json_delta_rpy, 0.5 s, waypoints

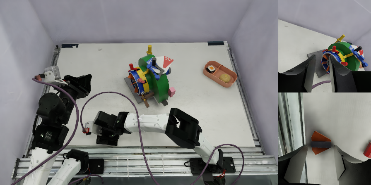R 132 181 22, 0 49 -87, 100 1 0, 53. L 259 234 374, 99 -17 2, -15 -85 51, 27. Camera -165 18 971, 51 2 -86, -1 -100 -2

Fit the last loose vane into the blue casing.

{"right": {"position": {"x": -0.1, "y": 4.4, "z": -3.9}, "rotation": {"roll": 0.2, "pitch": -0.4, "yaw": 0.2}, "grip": 0.65}, "left": {"rotation": {"roll": 0.0, "pitch": -0.2, "yaw": 0.0}, "grip": 0.34}}
